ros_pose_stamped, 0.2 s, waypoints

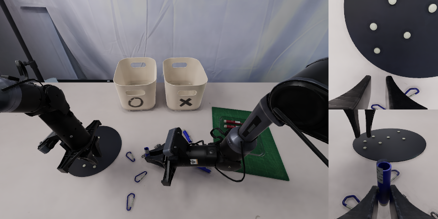R 255 41 54, 21 91 -36, 97 -23 -2, 12. L 249 209 60, -6 -25 -97, 97 -23 0, 17. Camera -9 1 493, 74 -1 -68, -1 -100 0
right_pose: {position: {x: 0.2546, y: 0.0411, z: 0.0541}, orientation: {x: -0.650, y: -0.509, z: -0.438, w: 0.356}}
right_gripper: {position: 0.0122}
left_pose: {position: {x: 0.2487, y: 0.2095, z: 0.0600}, orientation: {x: 0.776, y: 0.617, z: -0.102, w: 0.078}}
left_gripper: {position: 0.0173}

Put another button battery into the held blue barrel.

right_pose: {position: {x: 0.2543, y: 0.0412, z: 0.0541}, orientation: {x: -0.650, y: -0.509, z: -0.438, w: 0.356}}
right_gripper: {position: 0.0000}
left_pose: {position: {x: 0.2475, y: 0.2195, z: 0.0378}, orientation: {x: 0.776, y: 0.617, z: -0.108, w: 0.075}}
left_gripper: {position: 0.0182}
